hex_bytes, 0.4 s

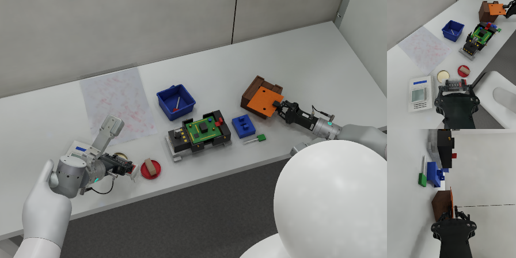R 267 1053 755, -84 0 54, 0 -100 0, 12. L -209 1003 528, 28 77 58, 89 1 -45, 42. Camera 1119, 0 84 54, 100 0 0

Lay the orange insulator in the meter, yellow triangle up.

7FB8037FF7F18117F5FFF68C7678418B8805738FFF
